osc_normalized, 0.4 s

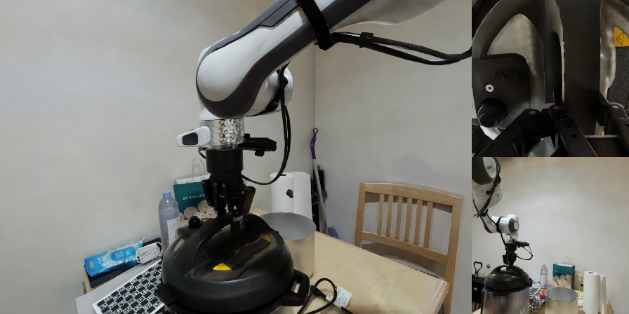R 587 222 319, -1 0 -100, -99 -16 1, 35. Camera 201 468 535, 81 -57 -16, -58 -81 -5

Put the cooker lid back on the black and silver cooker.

[-0.001, -0.002, 0.000, 0.000, 0.000, 0.000, 1.00]
